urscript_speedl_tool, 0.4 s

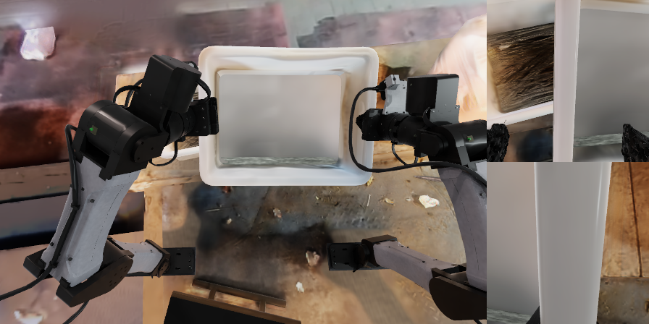R 286 557 299, -21 80 57, 98 19 9, 12. L -103 474 276, 14 78 61, 99 -14 -6, 76. Camera 856, -1 94 33, 100 1 0

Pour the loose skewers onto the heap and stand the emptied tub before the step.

speedl(in_tool([0.002, -0.001, 0.001, 0.02, -0.01, 0.00]), a=5) # right
rq_move(255) # right
speedl(in_tool([-0.004, 0.008, 0.125, 0.00, -0.26, 0.03]), a=5) # left
rq_move(52) # left
